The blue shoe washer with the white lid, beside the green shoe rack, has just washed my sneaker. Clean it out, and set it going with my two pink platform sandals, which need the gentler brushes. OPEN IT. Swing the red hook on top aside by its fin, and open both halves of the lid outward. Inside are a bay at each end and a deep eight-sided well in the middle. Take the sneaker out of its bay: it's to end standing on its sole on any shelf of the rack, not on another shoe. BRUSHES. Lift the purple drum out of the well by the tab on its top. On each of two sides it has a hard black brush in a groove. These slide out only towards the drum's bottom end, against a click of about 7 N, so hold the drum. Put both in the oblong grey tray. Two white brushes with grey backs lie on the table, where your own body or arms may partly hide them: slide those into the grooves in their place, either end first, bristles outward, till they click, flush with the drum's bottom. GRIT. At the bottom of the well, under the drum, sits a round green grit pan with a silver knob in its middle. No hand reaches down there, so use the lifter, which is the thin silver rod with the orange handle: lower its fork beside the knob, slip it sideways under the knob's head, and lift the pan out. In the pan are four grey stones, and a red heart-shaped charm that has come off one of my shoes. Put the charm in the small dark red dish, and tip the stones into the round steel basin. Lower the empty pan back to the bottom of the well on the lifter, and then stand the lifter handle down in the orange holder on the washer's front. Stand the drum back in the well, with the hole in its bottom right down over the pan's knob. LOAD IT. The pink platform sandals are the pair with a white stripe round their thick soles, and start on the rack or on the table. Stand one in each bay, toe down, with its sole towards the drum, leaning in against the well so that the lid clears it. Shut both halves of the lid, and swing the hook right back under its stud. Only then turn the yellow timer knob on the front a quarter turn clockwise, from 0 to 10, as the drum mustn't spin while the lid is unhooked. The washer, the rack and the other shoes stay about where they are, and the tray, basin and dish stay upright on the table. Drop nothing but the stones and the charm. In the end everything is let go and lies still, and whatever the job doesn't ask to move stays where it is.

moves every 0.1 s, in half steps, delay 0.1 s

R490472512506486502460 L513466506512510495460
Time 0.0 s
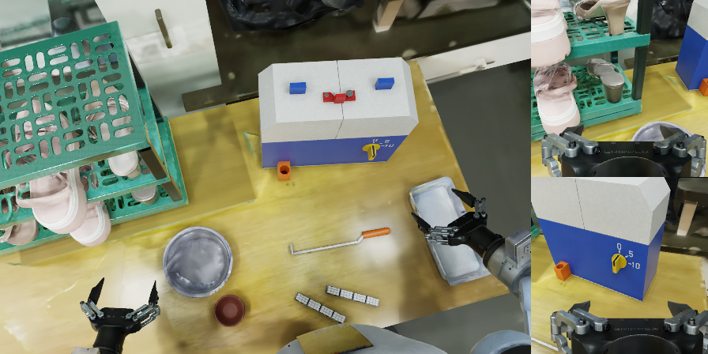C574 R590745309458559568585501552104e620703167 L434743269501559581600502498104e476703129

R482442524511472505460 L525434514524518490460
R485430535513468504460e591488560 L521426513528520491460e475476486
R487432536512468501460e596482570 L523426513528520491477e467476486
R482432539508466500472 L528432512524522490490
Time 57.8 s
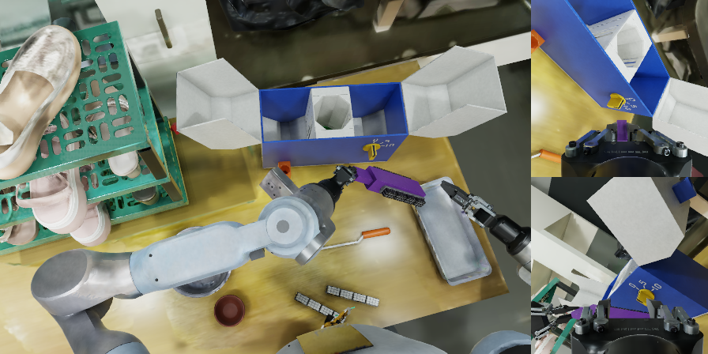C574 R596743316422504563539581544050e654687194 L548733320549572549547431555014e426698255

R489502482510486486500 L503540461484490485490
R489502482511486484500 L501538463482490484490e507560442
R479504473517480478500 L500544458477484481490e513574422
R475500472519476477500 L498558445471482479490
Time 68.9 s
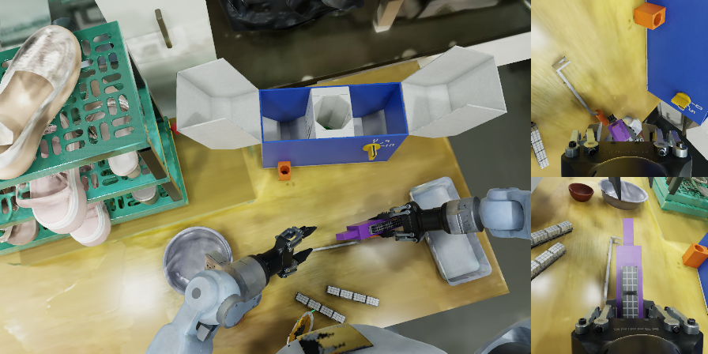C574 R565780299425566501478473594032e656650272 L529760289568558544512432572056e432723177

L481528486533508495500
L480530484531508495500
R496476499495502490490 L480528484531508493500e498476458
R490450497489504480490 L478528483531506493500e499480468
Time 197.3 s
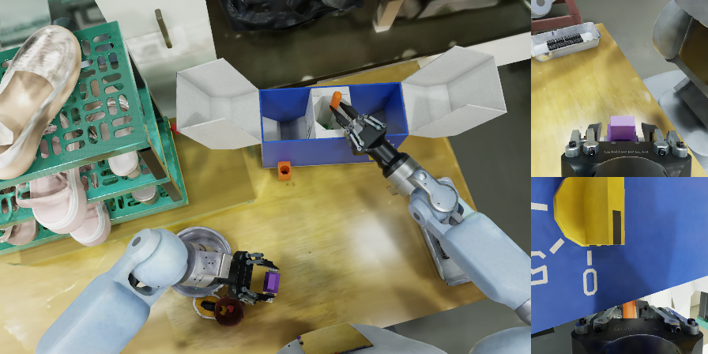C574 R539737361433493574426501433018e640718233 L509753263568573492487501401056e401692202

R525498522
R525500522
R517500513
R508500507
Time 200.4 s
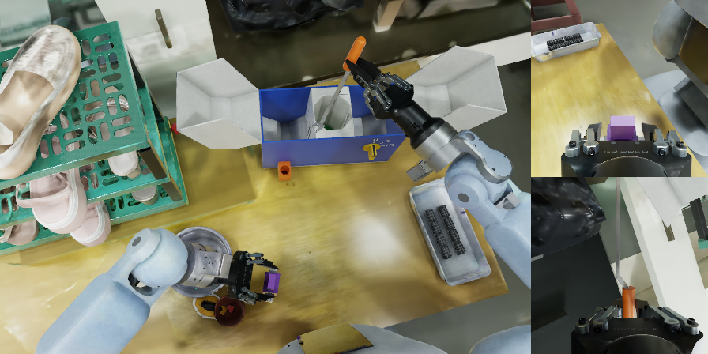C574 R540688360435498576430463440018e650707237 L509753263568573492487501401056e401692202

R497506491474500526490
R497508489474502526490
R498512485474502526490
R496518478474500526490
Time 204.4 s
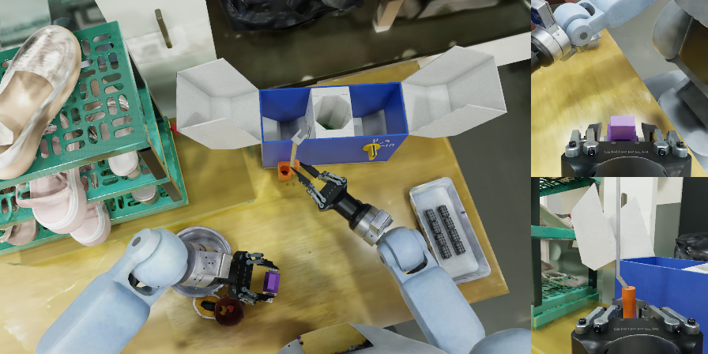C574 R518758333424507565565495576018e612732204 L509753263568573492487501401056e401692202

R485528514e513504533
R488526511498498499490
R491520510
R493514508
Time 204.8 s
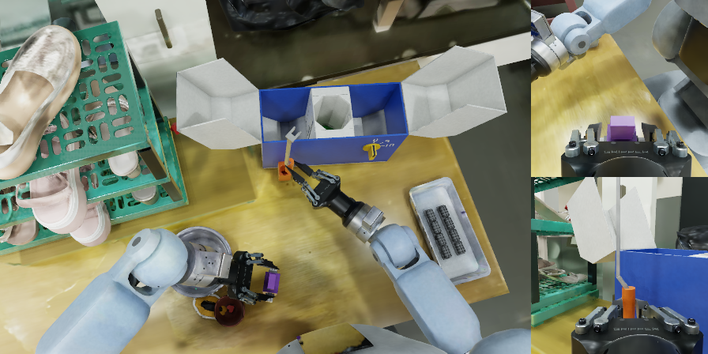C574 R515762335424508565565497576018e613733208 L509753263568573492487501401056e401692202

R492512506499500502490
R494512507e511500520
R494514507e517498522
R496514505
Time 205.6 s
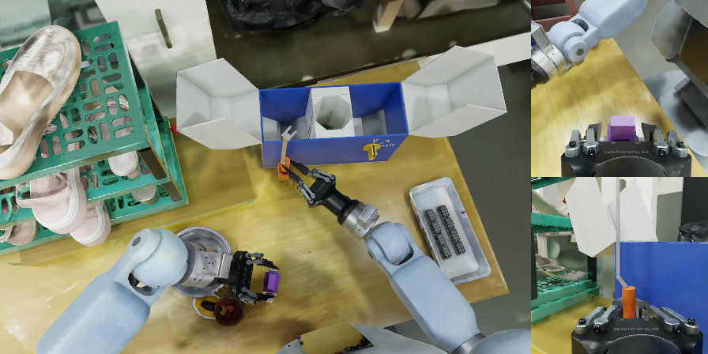C574 R513765337424507565565497576018e613734212 L509753263568573492487501401056e401692202

hold
R501508502
R501512504
R499518502
R499520502
R500530500
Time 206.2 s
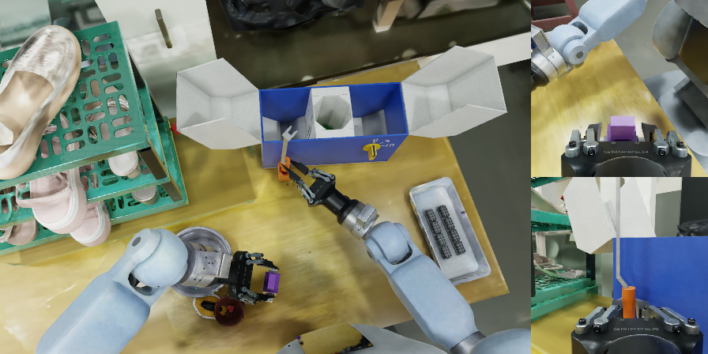C574 R513768337424507565565498576018e613734213 L509753263568573492487501401056e401692202

R500534500e506500516
R499526498e510498515
R500520500
R500518500
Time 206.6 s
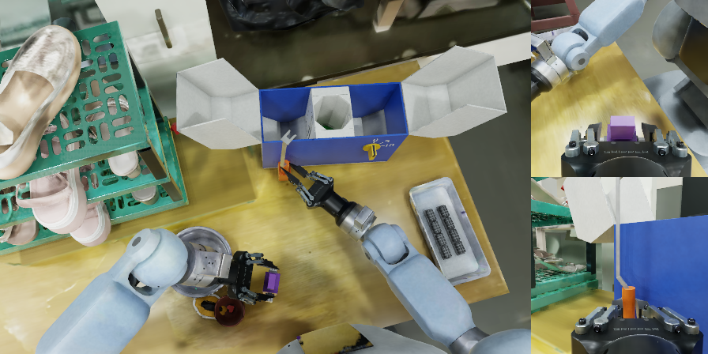C574 R513773337424507565565497576018e613734215 L509753263568573492487501401056e401692202

R502520501
R500516500
R500514500
R498514499e507498511
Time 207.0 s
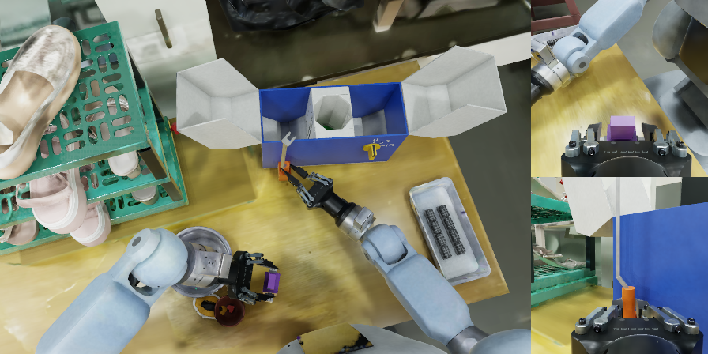C574 R513776337424507565565498576018e613735216 L509753263568573492487501401056e401692202

R498514499e509498513
R502514501
R502508501
R502504501
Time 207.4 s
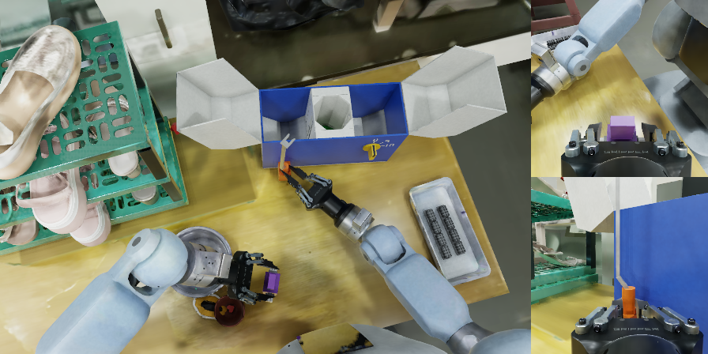C574 R513778337424507565565497576018e613735218 L509753263568573492487501401056e401692202

hold
hold
R500500500499500502520 L500500500500500500460
R500500500500500500520 L500500500500498500460
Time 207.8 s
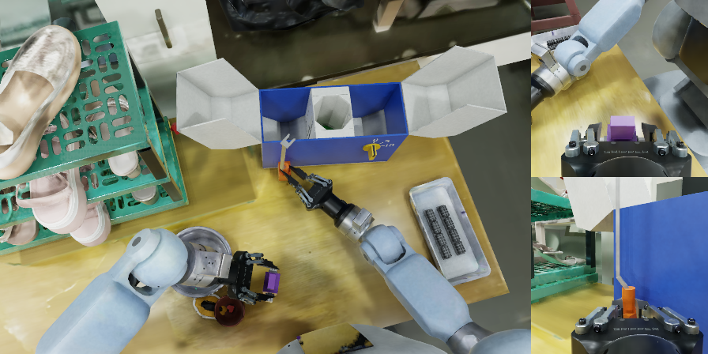C574 R513778337424507565565498576019e613735218 L509753263568573492487501401046e401692202

R500502500498500499516 L500500500500498500460
R500502500498500499505 L500500500500500500472
R520488481 L501472502498502499471
R542478462 L505442504498502499471
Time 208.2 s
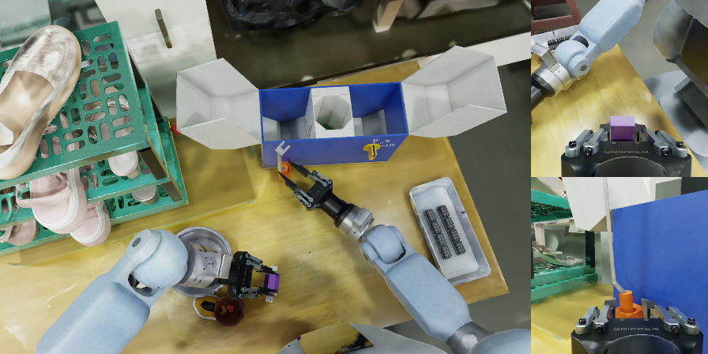C574 R514777336424507565565498576036e615734216 L509752263567573491488499401030e400692202

R554478451 L509422511
R535482467 L508444507
R548458472499502498500 L524434518499508498490
R572434469497504497500 L542410527493514496490
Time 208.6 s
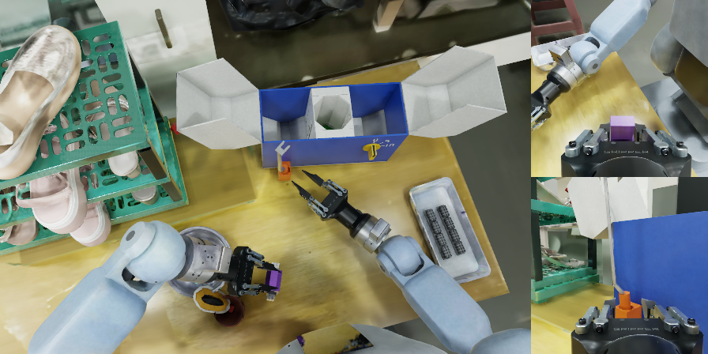C574 R524772329425508565565499576036e624727208 L511739264567573488485497401030e401691210

R584420471495506496500 L554392543496516493490e521498625
R577416473495504496500 L548396543495516494490e523478628
R576410477495504494500 L544400542494516498490
R577412481496504493500 L548398543493516496490
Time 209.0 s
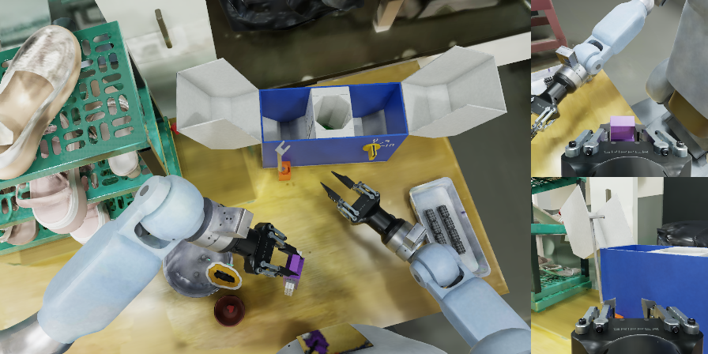C574 R542756325428514568568500573036e638713200 L522718271568569476473492404030e406690232

R574408482494504492500 L549398546495514494490
R574410484493506489500 L550400548495510494490e537438601
R570408483493508488500e530412446 L549400552498508493490e534428589
R571408479489510486500e514414437 L545408559502506494490
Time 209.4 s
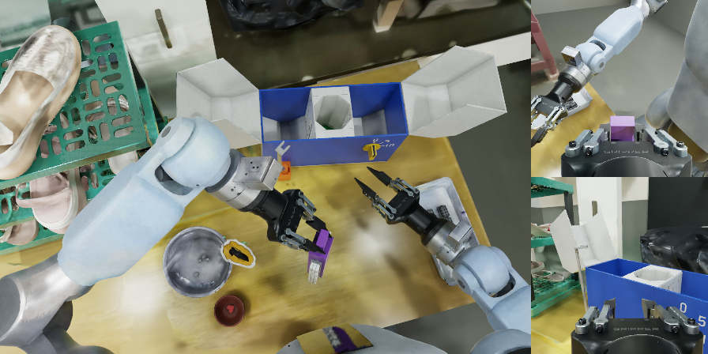C574 R558738322433522570572499569036e648696193 L532697279569565467464490407030e415683252

R539442487493506494500 L538422553500500494490
R507478492 L532436547500496494490e520448539
R499502496 L529440544502496492490e512444531
L518462532
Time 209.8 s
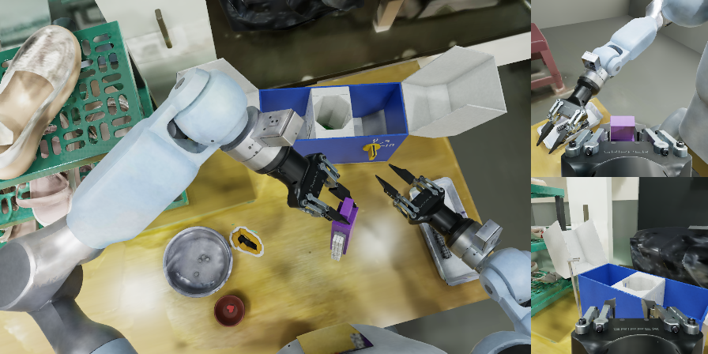C574 R563731321435526571574499567036e650689187 L540683289572562468465493407030e420673263

L519464533501496496490
L525456543502494494490e513458520
L529446550502494492490e514446523
L516464536503496497490
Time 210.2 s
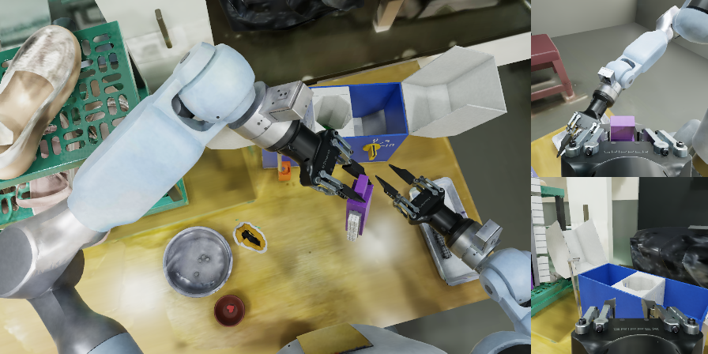C574 R562731321435526571574499567036e650688187 L544675296575559471467495406030e423667267

L517474542503490497490
L521470556504484495490
L522462565504480493490e503462505
L517470568504478493490e496460501
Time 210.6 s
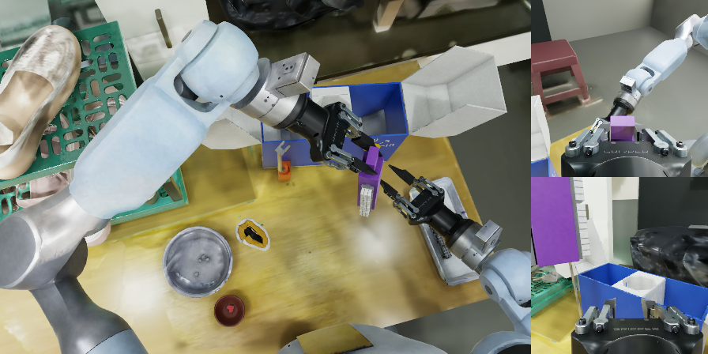C574 R562731320435526571574499567036e650688187 L549670307580557479477498403030e425662269

L509486574505474497490
L508492573503474497490
L507498569501472498490
L504506570500468500490e491472495
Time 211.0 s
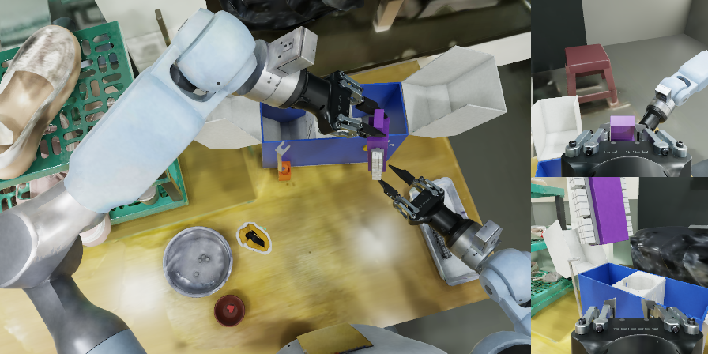C574 R562731320435526571574499567036e650688187 L551669322582557497497500400030e425658269

L502506549500478500490e490462493
L493518546500478506490
L492524556500472506490
L491520545501478504490
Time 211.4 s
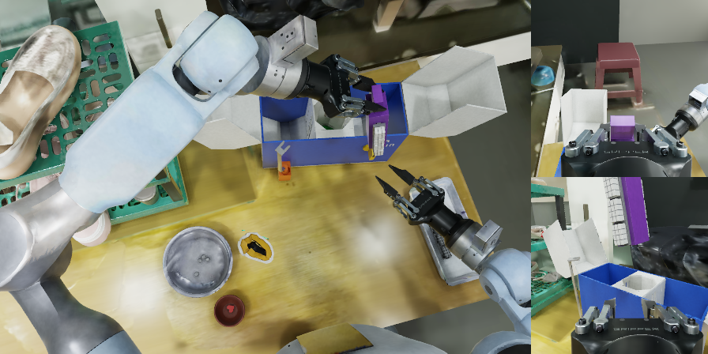C574 R562731320435526571574499567036e650688187 L550673334580558513517500401030e423651268

L490526541498478508490
L488534549497472510490e504432495
L486528540499480510490
L487530538499480510490
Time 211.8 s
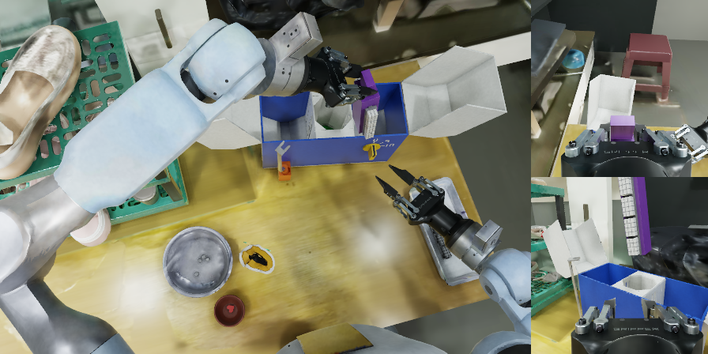C574 R562731320435526571574499567036e650688187 L548680343573563525532499405030e424642267

L489536551497472510490
L489530538497478510490e518450503
L489528538497480510490e523454507
L485528550499476510490
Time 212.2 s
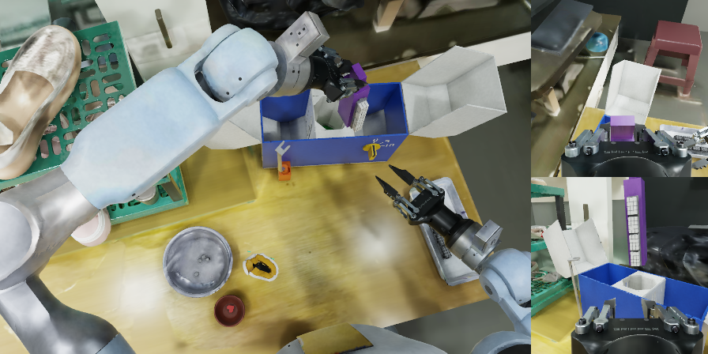C574 R562731320435526571574499567036e650688187 L546687351564569535549499413030e427636268

L487528544498478508490
L494526527499486504490e521474506
L497524518501492504490e518470503
L494520515501494504490
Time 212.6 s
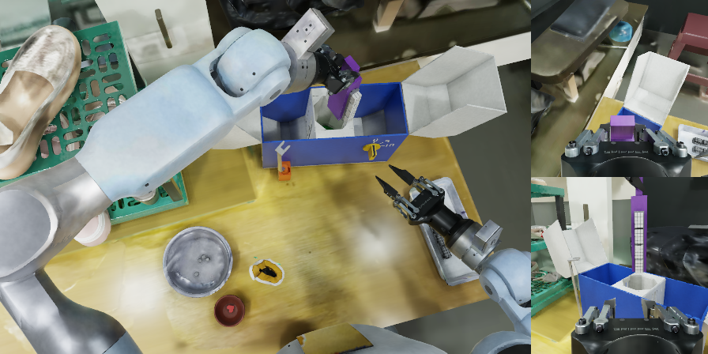C574 R562731320435526571574499567036e650688187 L544694358556572541558500419030e431632270

L497514512
L499510512500496500490e515472500
L502510509e519460499
L497504510
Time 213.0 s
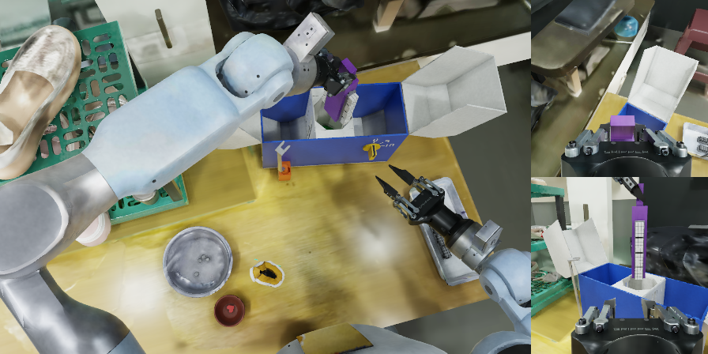C574 R562731320435526571574499567036e650688187 L544698359555573541560500420030e433628271

L495504509502496501490
L500504508e517470499
L503506505e521462498
L498502506501500502490
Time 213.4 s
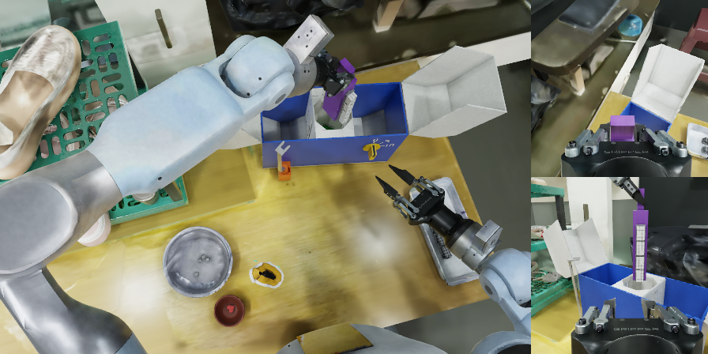C574 R562731320435526571574499567036e650688187 L544700360554573542561500421030e435624270

L496496507
L501492504
L501492502
L501494502
L501494502
L501494502
L501494502
L501494502
L501494502
L501496502
L501496502
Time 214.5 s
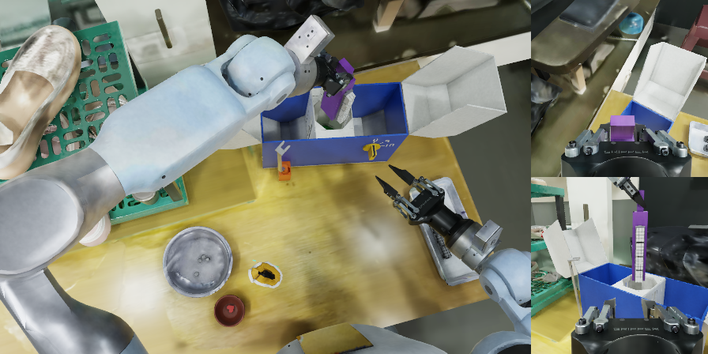C574 R562731320435526571574499567036e650688187 L543700360553573543562501421030e437622270

hold
hold
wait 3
L505510497
L507520496499500502490
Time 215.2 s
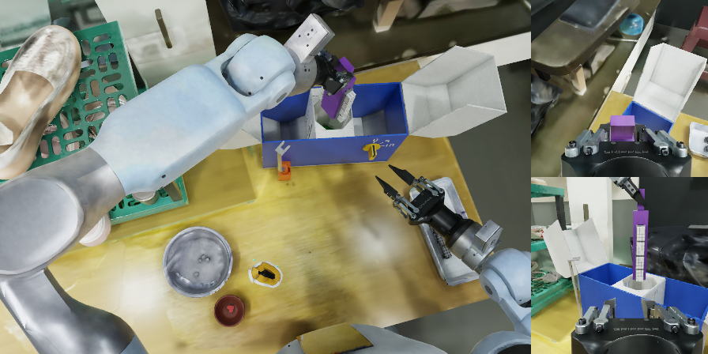C574 R562731320435526571574499567036e650688187 L543700361554573543562501421030e437622270

L506518495e513492504
L501512496e510488501
L496514501
L496522501
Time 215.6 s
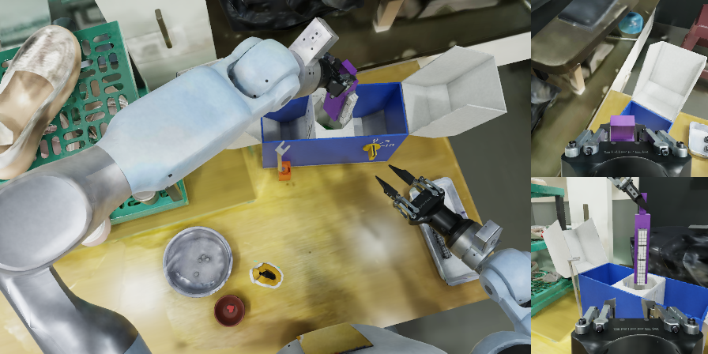C574 R562731320435526571574499567036e650688187 L545702360553573543562501421030e439621271

L496530499
L496530499
L496552499e509512511
L499572498e508524515
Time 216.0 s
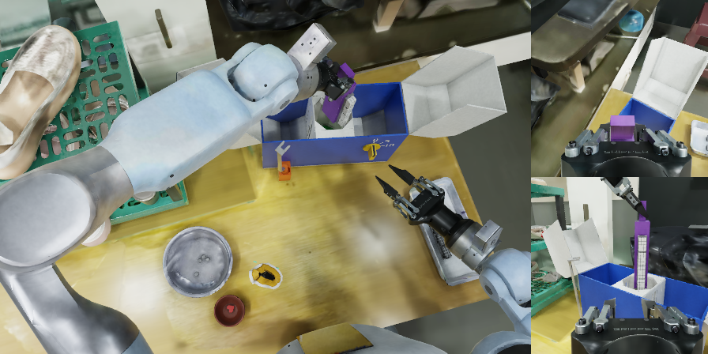C574 R562731320435526571574499567036e650688187 L545707361554572543562501421030e439624272

L495568494
L495564496
L498568499
L494564498
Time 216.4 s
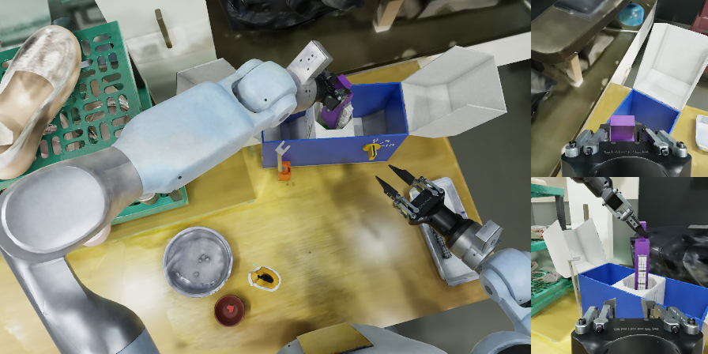C574 R562731320435526571574499567036e650688187 L545720361553573543562501421030e440629275

L495564496e495548511
L498560501e493554510
L497560497
L498532499
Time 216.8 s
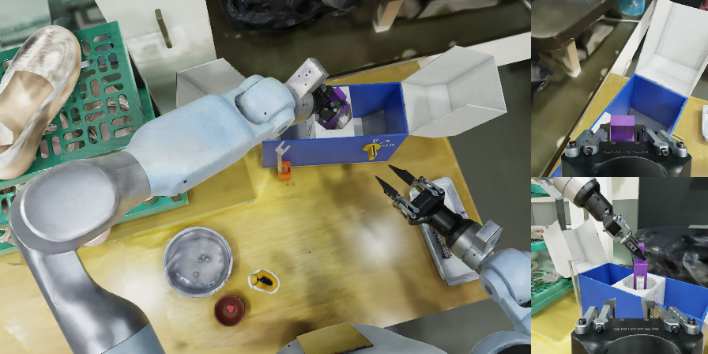C574 R562731320435526571574499567036e650688187 L545732360553573542562501421030e440637277

L498526501
L498530499
L494536498e493536502
L496526499e491532502
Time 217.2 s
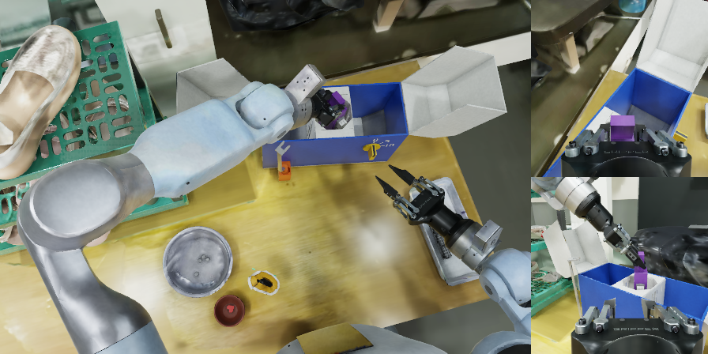C574 R562731320435526571574499567036e650688187 L545737360553573542561501421030e440641278

L498518499
L498516501
L498516501
L496518499
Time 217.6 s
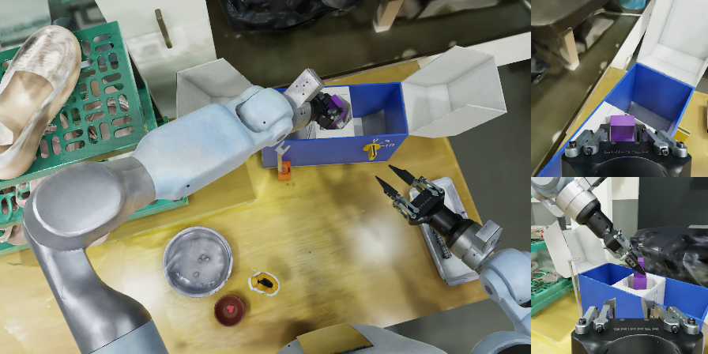C574 R562731320435526571574499567036e650688187 L544739361553573543562501421030e439645278

L499518498e496522501
L497518497e494524500
L498514499
L496508501
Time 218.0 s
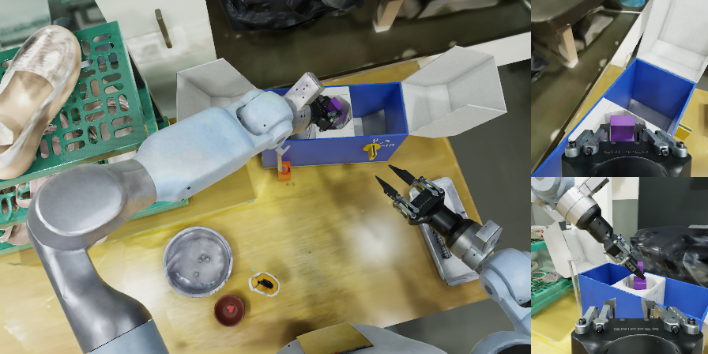C574 R562731320435526571574499567036e650688187 L545742360553573542562501421030e439647278

L498504499
L498504499
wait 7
R500500500500500500540 L500500500500498500540
R500500500500500500540 L500500500500498500540
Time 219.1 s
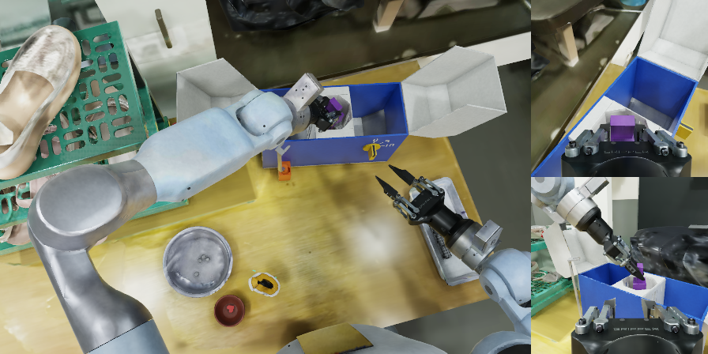C574 R562731320435526571574499567047e650688187 L544742361553573543562501422033e439648278

R500500500500500500540 L501502496498500499540
R500500500500500500524 L500506494498502501540
R500500500500500500513 L500504494498500501537
R500500500500500500505 L499504498499500502526
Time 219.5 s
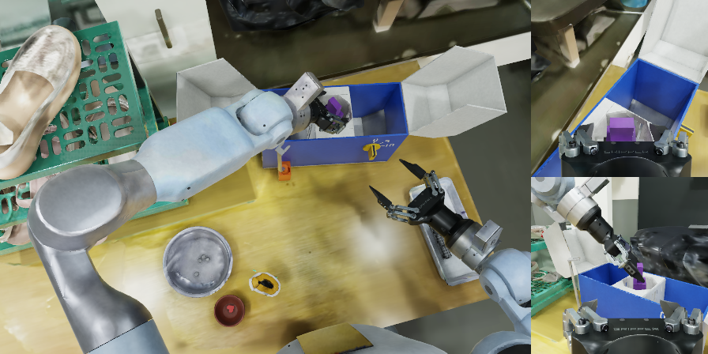C574 R562731320435526571574499567089e650688187 L544742361553573543563501422092e439648278

L499506496500500500512
L500506494
L500508492
L500506494
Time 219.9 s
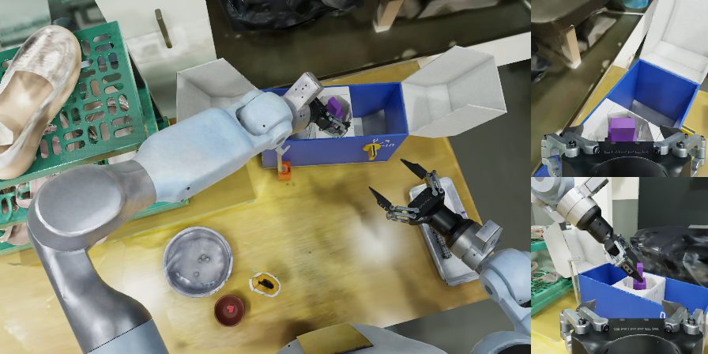C574 R562731320435526571574499567090e650688187 L544741361553573544563501422103e438647278

L500506494
L489480486
L478454477
L473434477
L483456480
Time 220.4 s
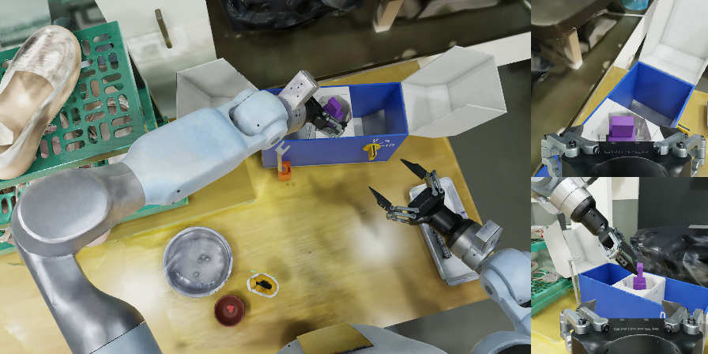C574 R562731320435526571574499567090e650688187 L540733359553573544563501422103e433644275

L476474468502500499500
L461484449505498497500
L452482442506496495500
L474492455
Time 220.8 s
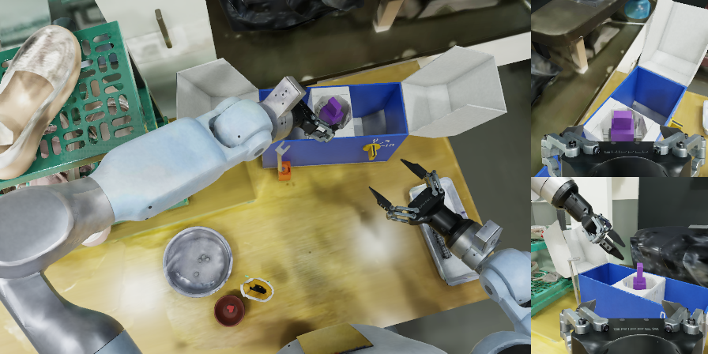C574 R562731320435526571574499567090e650688187 L533727352553569548565503424103e425640268

L472500452503498497500
L462498447507496496500
L450504435506496495500
L471504450503498497500e455520453
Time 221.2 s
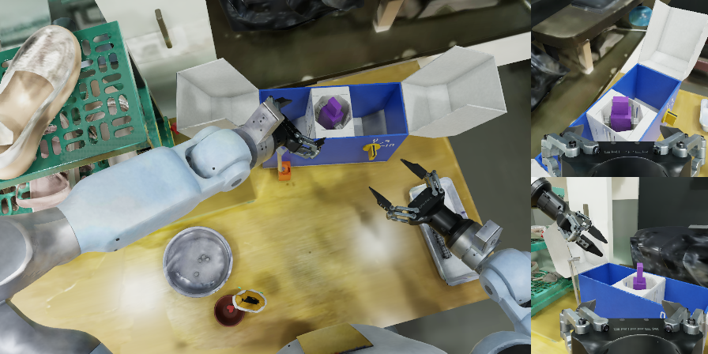C574 R562731320435526571574499567090e650689187 L525725344554565554567505426103e414641258

R472494502508494494500 L469504451503496497500e455526449
R444488506514490489500 L465498444506496493500
R428480510517488491500 L457500435506496493500
R448484506512490493500 L472506448504498495500
